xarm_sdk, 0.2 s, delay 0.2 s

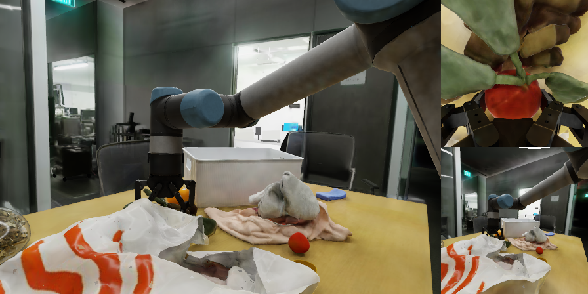R 627 122 49, -11 8 -99, -58 -81 0, 67. Camera 107 493 301, 68 -72 -12, -72 -69 4
arm.set_servo_cartesian([627.2, 122.4, 48.9, -180.0, 7.6, -35.7])
arm.set_gripper_position(674)

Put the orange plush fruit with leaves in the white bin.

arm.set_servo_cartesian([647.2, 70.6, 117.7, -179.4, 4.7, -35.7])
arm.set_gripper_position(277)
